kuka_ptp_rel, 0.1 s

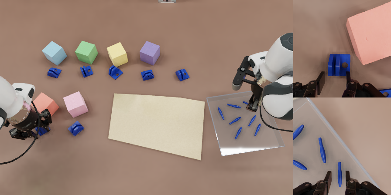R joints 19 21 7 -139 -8 161 -30, 432 -302 18, 0 0 -100, 90 -45 0, 28. L joints 4 4 -15 -170 16 175 -64, 301 448 20, 0 -1 -100, 61 -79 0, 40. Camera 2 13 876, 46 7 -88, 5 -100 -5

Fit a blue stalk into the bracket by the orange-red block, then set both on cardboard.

R: GRIP(28.1)
L: GRIP(40.0)
